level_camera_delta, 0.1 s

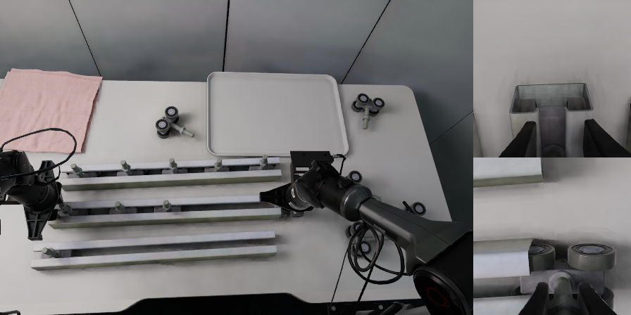R 194 776 254, 2 99 17, 100 -3 2, 18. L -334 789 225, 0 100 0, -5 0 100, 30. Camera 843, 8 90 42, 100 -9 0

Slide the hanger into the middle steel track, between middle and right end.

R491502502500496500498 L501511495497499499501
